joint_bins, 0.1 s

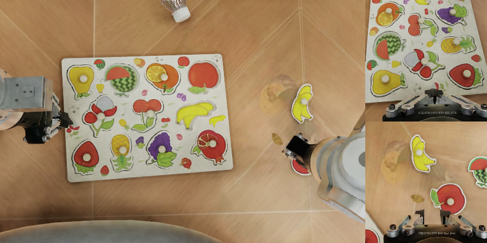R joints -53 47 -21 73 109 -17 48, 361 -356 44, 15 -10 -98, -59 -81 0, 25. L joints 30 -75 42 -39 2 5 43, 425 34 18, -1 -42 -91, -100 2 0, 0. Camera 300 -4 846, 15 -19 -97, -3 -98 18

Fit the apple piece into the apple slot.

125 129 134 125 127 126 127 66 128 128 128 128 128 128 128 0
